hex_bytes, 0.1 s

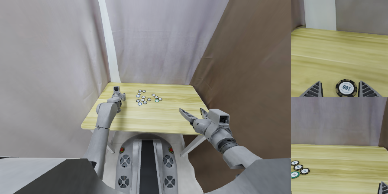R 281 399 324, -1 36 93, 100 0 1, 119. L -229 528 609, -17 50 85, 98 1 19, 52. Base. Camera 571, 1 68 74, 100 -1 0

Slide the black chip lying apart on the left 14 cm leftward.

8008008008008008000227FC80B8298097FE7F6918800800800
